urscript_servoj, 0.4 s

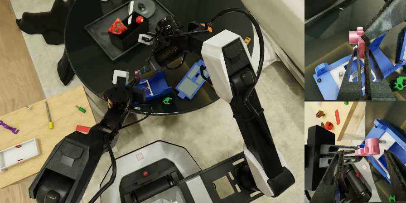R joints 9 148 -118 42 53 -9, 473 -125 145, 5 82 -57, 46 -52 -72, 49. L joints -45 148 -84 -47 1 -10, 457 -102 131, 70 -63 -34, -62 -77 17, 7. Camera 157 -33 742, 31 -13 -94, -39 -92 0
servoj([0.1520, 2.5771, -2.0561, 0.7360, 0.9297, -0.1539]) # right
rq_move(132) # right
servoj([-0.7834, 2.5899, -1.4588, -0.8156, 0.0222, -0.1816]) # left
rq_move(237) # left

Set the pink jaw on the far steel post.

servoj([0.1541, 2.5852, -2.0586, 0.7349, 0.9265, -0.1514]) # right
rq_move(129) # right
rq_move(255) # left
